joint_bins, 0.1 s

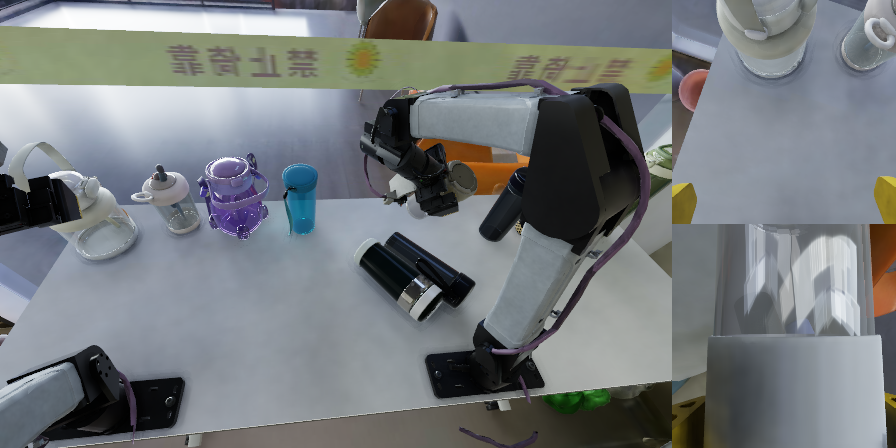R joints 24 105 82 -80 51 -51, 324 -304 155, 19 -76 -62, 95 -1 31, 80. L joints 20 52 68 -76 0 0, 185 378 236, 46 17 -87, 35 -94 0, 93. Camera -95 -5 542, 64 -10 -76, -10 -99 5

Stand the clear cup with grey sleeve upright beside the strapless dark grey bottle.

125 130 129 129 131 121 103 128 128 128 128 128 128 253
